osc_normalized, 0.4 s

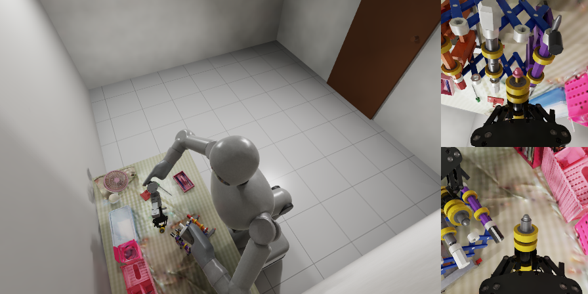R 424 -138 187, 13 75 -64, 98 -18 -1, 13. L 328 -44 198, 11 -40 -91, 85 52 -12, 12. Camera 327 463 1615, -26 -56 -79, -90 43 0

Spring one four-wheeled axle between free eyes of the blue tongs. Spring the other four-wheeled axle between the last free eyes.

[0.000, 0.000, 0.000, 0.000, 0.000, 0.000, 1.00, -0.053, 0.021, -0.062, 0.124, -0.037, -0.073, 1.00]
